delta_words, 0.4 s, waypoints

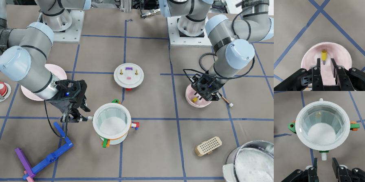R -152 674 287, 41 91 -6, -16 1 -99, 34. L 308 727 410, -4 100 8, -68 -9 73, 24. Camera 801, 5 86 50, 100 -5 0

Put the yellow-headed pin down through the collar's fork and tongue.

R right 0 close 1 L left 2 down 48 away 5 tipaway 1 close 1
